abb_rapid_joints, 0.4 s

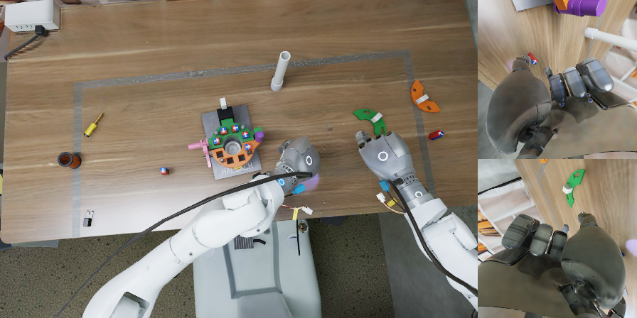R joints -95 -56 15 -130 -75 0 19, 469 -323 124, 45 -39 -81, -89 -28 -36, 30, tips -56 -140 236, -54 -178 234, -27 -142 136, -6 -143 132, 16 -145 128. L joints 31 22 51 -112 73 -17 -50, 441 -125 101, 22 12 -97, 68 -73 6, 39, tips -50 145 227, -50 195 228, -21 153 128, -1 156 123, 20 157 118. Camera 347 29 888, 16 -2 -99, -11 -99 0
T_ROB_R: MoveAbsJ [-94.7,-55.9,14.7,-129.5,-74.9,-0.4,19.2], vmax, fine, tool0;
T_ROB_R: g_MoveTo 30.2;
T_ROB_R: Set_thumb [-55.6,-140.5,235.7];
T_ROB_R: Set_index [-53.8,-177.8,234.3];
T_ROB_R: Set_middle [-26.6,-141.8,136.5];
T_ROB_R: Set_ring [-5.6,-143.4,132.0];
T_ROB_R: Set_little [15.9,-145.1,128.3];
T_ROB_L: MoveAbsJ [31.0,22.0,50.6,-112.1,72.6,-17.2,-49.6], vmax, fine, tool0;
T_ROB_L: g_MoveTo 38.6;
T_ROB_L: Set_thumb [-50.4,145.3,227.3];
T_ROB_L: Set_index [-50.0,194.5,228.3];
T_ROB_L: Set_middle [-21.5,153.3,127.7];
T_ROB_L: Set_ring [-0.5,155.8,123.0];
T_ROB_L: Set_little [20.3,157.1,118.2];

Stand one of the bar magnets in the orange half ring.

T_ROB_R: MoveAbsJ [-95.1,-53.8,21.5,-123.1,-65.0,2.9,16.1], vmax, fine, tool0;
T_ROB_R: g_MoveTo 33.4;
T_ROB_L: MoveAbsJ [29.5,16.3,55.3,-106.4,76.4,-16.0,-48.9], vmax, fine, tool0;
T_ROB_L: g_MoveTo 37.9;
